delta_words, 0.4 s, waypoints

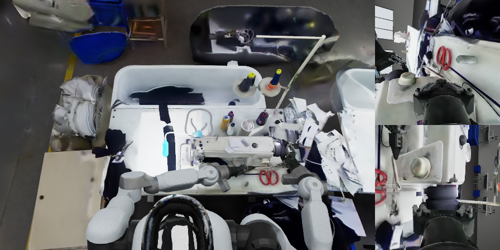R 458 1266 415, -11 56 82, -1 -82 57, 76. L 333 1364 330, 86 45 23, -41 89 -20, 0. Camera 1416, -1 92 39, 100 1 0

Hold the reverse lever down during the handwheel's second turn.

R down 2 tipaway 17 close 4 L left 1 down 6 near 3 tipleft 1
